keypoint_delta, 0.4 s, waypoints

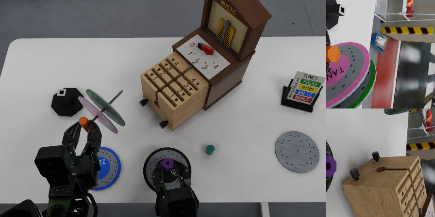R 7 732 198, -16 46 87, 98 0 18, 27. L -190 650 273, -6 37 93, 99 -6 9, 20. Camera 858, -1 90 44, 100 1 0

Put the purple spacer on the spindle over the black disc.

R500520498525500505473500495 L500500500480501498520499502
